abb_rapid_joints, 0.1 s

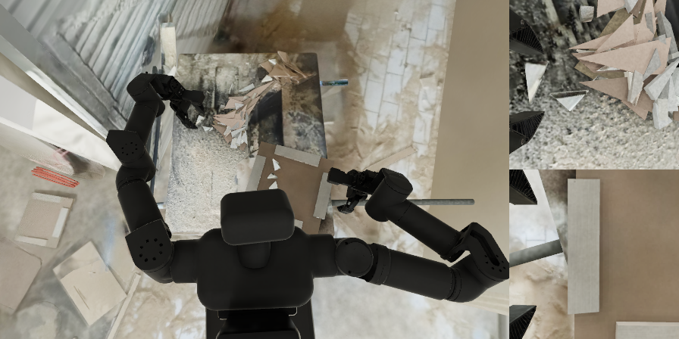R joints 82 -73 -64 -153 -18 59 52, 237 -331 37, 5 16 -98, 95 -30 0, 108. L joints -80 28 -90 -35 14 -19 -80, 568 225 22, -13 -33 -94, -93 37 0, 70. Camera -17 -7 1164, 30 0 -95, -2 -100 -1
T_ROB_R: MoveAbsJ [81.8,-72.5,-63.8,-152.8,-18.2,58.7,51.6], vmax, fine, tool0;
T_ROB_R: g_MoveTo 108.0;
T_ROB_L: MoveAbsJ [-79.7,27.7,-90.1,-34.6,13.7,-19.1,-79.8], vmax, fine, tool0;
T_ROB_L: g_MoveTo 70.1;

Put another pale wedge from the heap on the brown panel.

T_ROB_L: MoveAbsJ [-79.0,26.2,-90.3,-31.6,13.4,-20.6,-79.5], vmax, fine, tool0;
T_ROB_L: g_MoveTo 66.4;
